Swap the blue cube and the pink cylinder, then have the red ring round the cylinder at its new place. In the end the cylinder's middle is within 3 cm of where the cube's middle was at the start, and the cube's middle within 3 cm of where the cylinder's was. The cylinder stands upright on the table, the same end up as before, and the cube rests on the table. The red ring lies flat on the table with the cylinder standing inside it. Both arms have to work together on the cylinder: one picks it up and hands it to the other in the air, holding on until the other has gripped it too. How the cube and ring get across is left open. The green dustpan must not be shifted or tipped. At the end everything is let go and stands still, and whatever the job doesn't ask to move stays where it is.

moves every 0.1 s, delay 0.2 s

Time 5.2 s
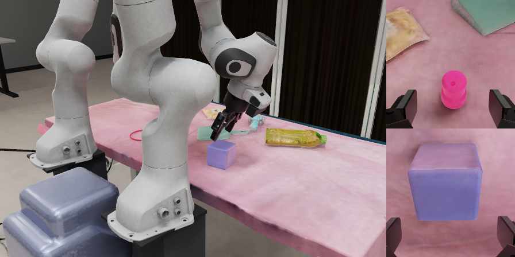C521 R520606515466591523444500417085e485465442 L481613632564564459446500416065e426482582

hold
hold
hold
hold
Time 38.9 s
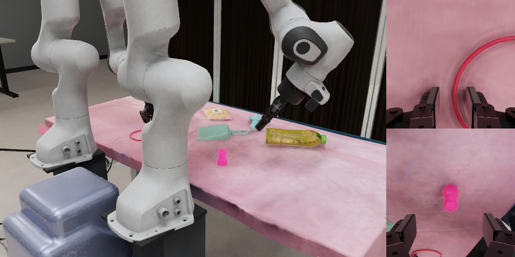C521 R550591501449582526454500411060e494465449 L460627590499600500440500420026e415468558

L499499498
L499499499
L499499499
L499499499
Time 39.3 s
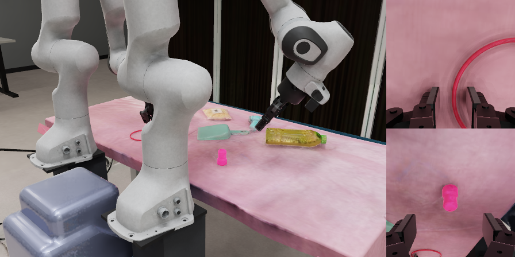C521 R550591501449582526454499411060e494465449 L460627589499600500439500421026e415468558

L499499499
L499499499
L498499499
L498499499
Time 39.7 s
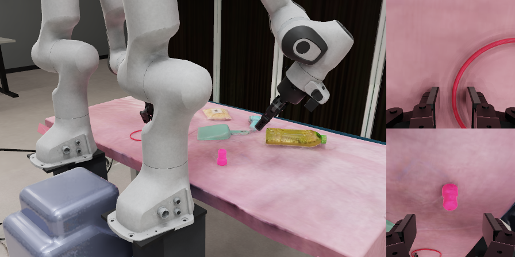C521 R549591501448582526454500411060e494465449 L460627589499600500439500421026e415468558

L498499500
L498499500
L498499500
L499499499500500500474
L499499499500500500474
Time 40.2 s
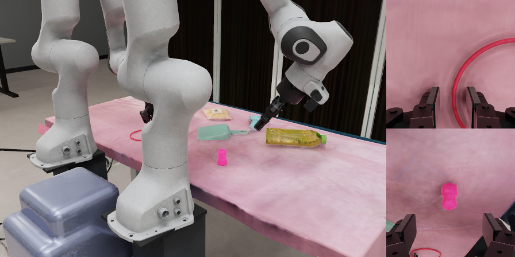C521 R549591501448581526454499411060e494465449 L460627589499600500439500421026e415468558

L499498499500500500475
L499499499500500500489
L499499499500500500495
L499499499500500500495
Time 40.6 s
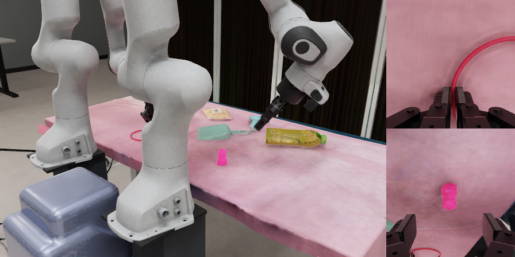C521 R549591501448581526454500411060e494465449 L460627589499600500439500421005e415468558

L499499499500500500495
L499499499
L499498499
L499498499
L499499499
L499487499
L499475499
L504455494500497500495
L508437490501494501495
L517437482502492500495
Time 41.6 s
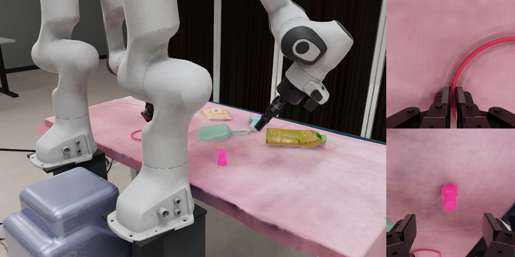C521 R549591501449582526454500411060e494465449 L461625588500600498441498419005e412467553

L525444476503491500495
L529455471503489500495
L531472467501487500495
L534483465499487500495
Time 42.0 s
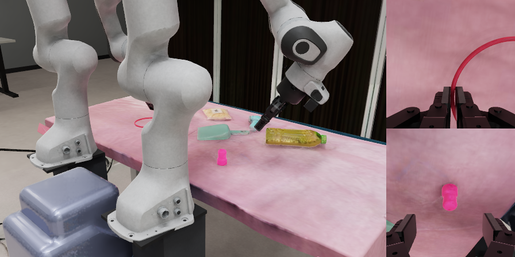C521 R549591501449582526454500411060e494465449 L466611584500600500447500415005e404465537

L536491465498487500495
L537495464498487501495
L539498463497487501495
L541501462496487501495
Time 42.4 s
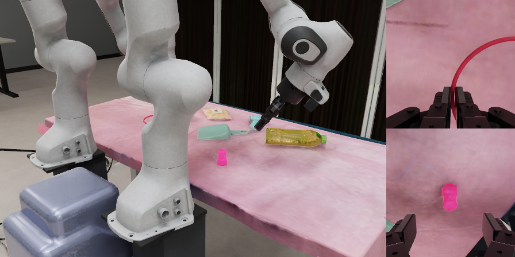C521 R549591501449582526454500411060e494465449 L475606575501600503457503410005e401465530

L542503461496487501495
L542504462496487502495
L542504463496487502495
L542504464497487502495
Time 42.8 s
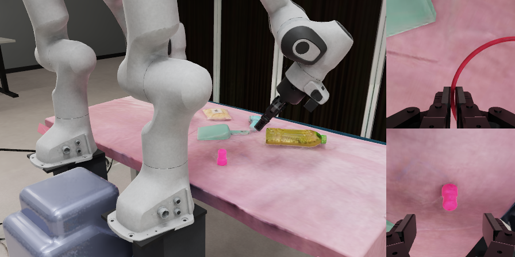C521 R549591501449582526454500411060e494465449 L485606565501600503469503405005e404465531

L542504466497487502495
L542504467497487502495
L543504468497488501495
L543504468497488502495
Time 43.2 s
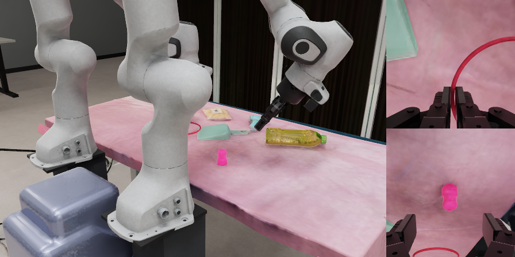C521 R549591501449582526454500411060e494465449 L496606553501600503482503402005e411466535

L542504468497488502495
L532504476497491502495
L528503478497491502495
L524503481498491503495
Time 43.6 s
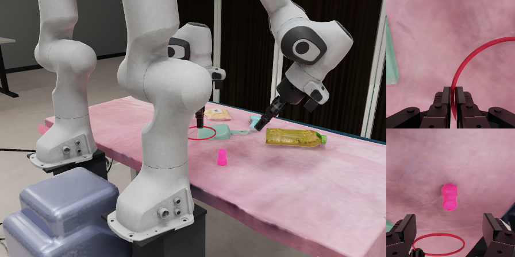C521 R549591501449582526454500411060e494465449 L507607544502600502493502400005e418467543

L522501483499491503495
L521501485499493503495
L519500488499494502495
L515501493500496502495
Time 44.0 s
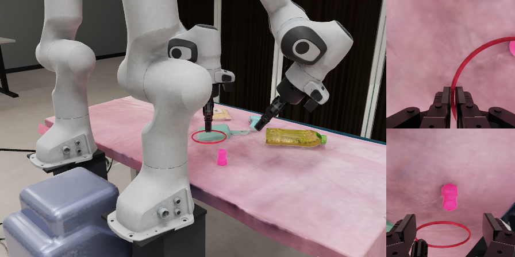C521 R549591501449582526454500411060e494465449 L513608538502600500502500400005e424469548

L512501496500496502495
L511501497501495503495
L511500496501495503495
L512500496501495503495
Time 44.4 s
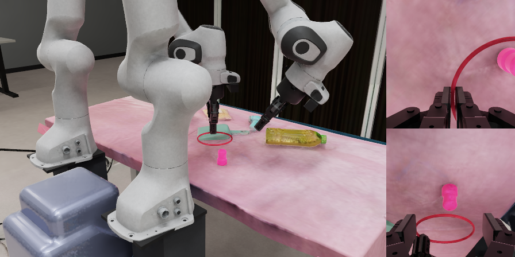C521 R549591501449582526454500411060e494465449 L516608534502600499506499400005e427471550

L513500495501495502495
L511500497501496502495
L509500499500497502495
L507500501
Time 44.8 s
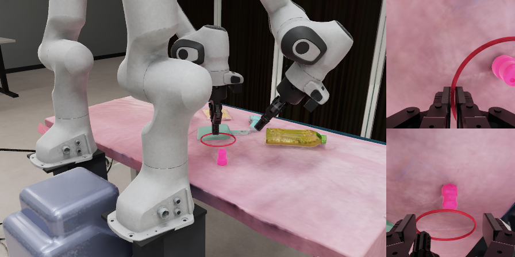C521 R549591501449582526454500411060e494465449 L518609532502600499511499401005e429472551

L505499503
L505499503
L504499503
L504499502
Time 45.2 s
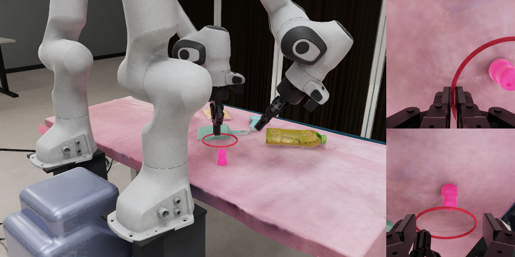C521 R549591501449582526454500411060e494465449 L519609532502600499512499401005e430472551

L504499502
L504499502
L504499502
L504499502
L505499502
L504500501
L503500501
hold
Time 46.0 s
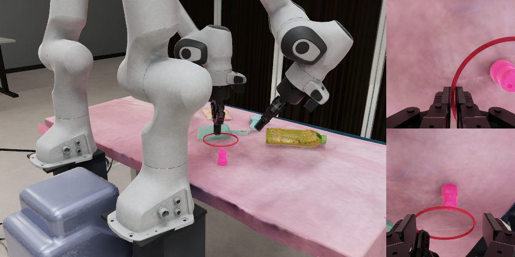C521 R549591501449582526454500411060e494465449 L520608532500600499513499401005e430472551

hold
hold
hold
L500511501
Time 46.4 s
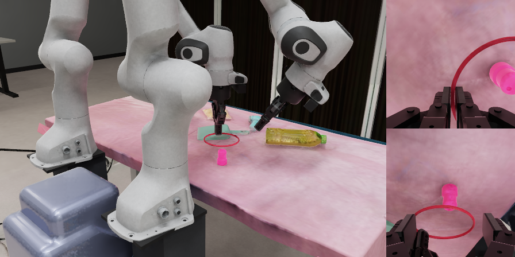C521 R549591501449582526454500411060e494465449 L520609532500600499513499401005e431473552

L500522500
L500532499
L502535496
L503533495
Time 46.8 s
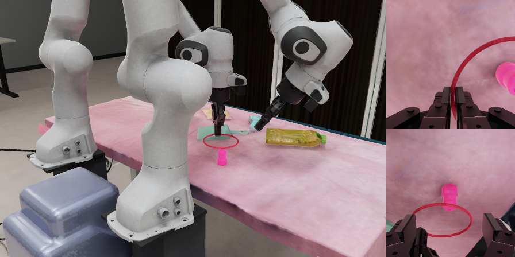C521 R549591501449582526454500411060e494465449 L519612534499600502513502401005e433474553

L504527495
L505520496
L506511496
L506507496
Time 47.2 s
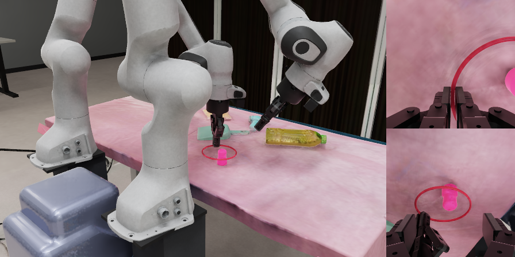C521 R549591501449582526454500411060e494465449 L519621533498600501513501401005e439478556

L506506497
L505507497
L504508497
L504509497
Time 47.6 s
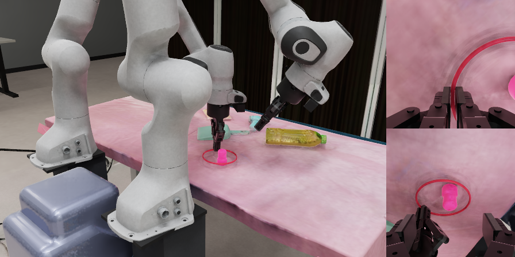C521 R549591501449582526454500411060e494465449 L519624533498600500513501401005e442480557

L504507496
L505504496
L505501496
L505500497
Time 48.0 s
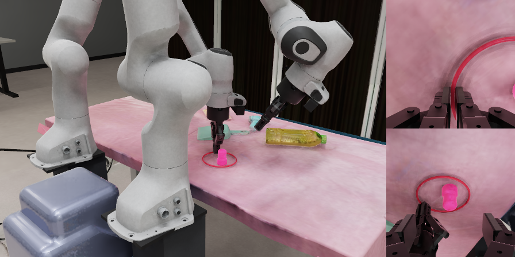C521 R549591501449582526454500411060e494465449 L519626533498600501513501401005e443481558

L505499497
L504499497
L504499497
L504499497
L504499497
L504499497
L503499498
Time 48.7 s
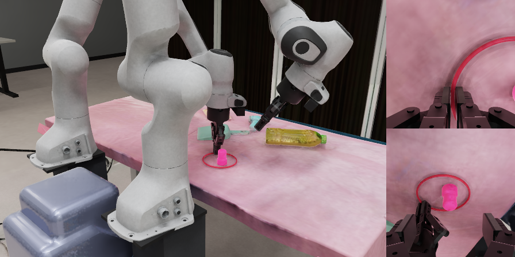C521 R549591501449582526454500411060e494465449 L519627533498600500513501401005e444482558

hold
hold
hold
hold
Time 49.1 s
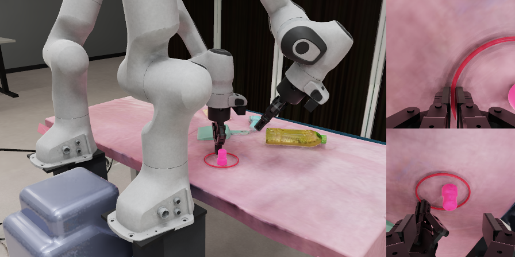C521 R549591501449582526454500411060e494465449 L521627533500600500513500401005e444482558

L498500499500500500514
L498500500500500500512
L498500500500500500512
hold
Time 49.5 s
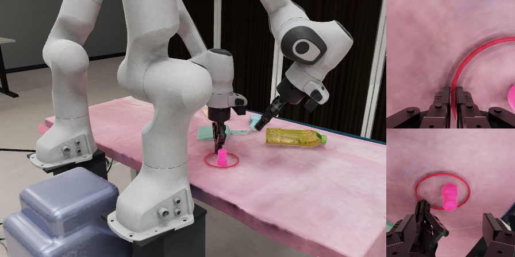C521 R549591501449582526454500411060e494465449 L521627532500600499513500401010e444482558

hold
L498500500
L498500500
L498500500
L498500500
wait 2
L499489500
L500479500
L500461500
L499444501
